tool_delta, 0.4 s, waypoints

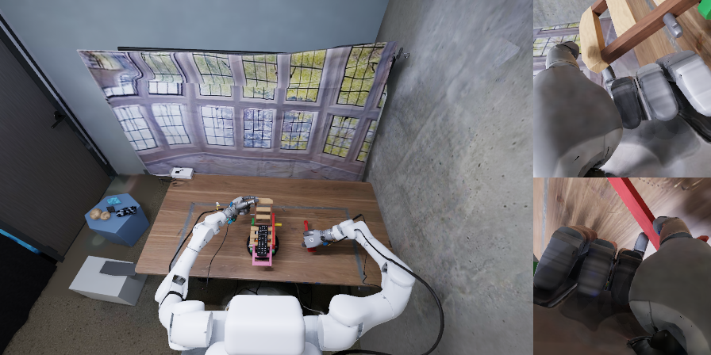R 257 1235 567, -1 87 49, 100 2 -1, 13, tips -49 -157 229, -47 -176 229, -23 -147 130, -4 -151 127, 16 -156 123. L -36 1052 730, 100 0 -1, 1 70 71, 38, tips -71 142 224, -69 189 224, -30 149 127, -9 149 125, 11 154 120. Camera 1293, 1 76 65, 100 -1 0

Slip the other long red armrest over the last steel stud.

R524479457507496509487t500500500r500500500 L486486460500501501496t500500500i500500500
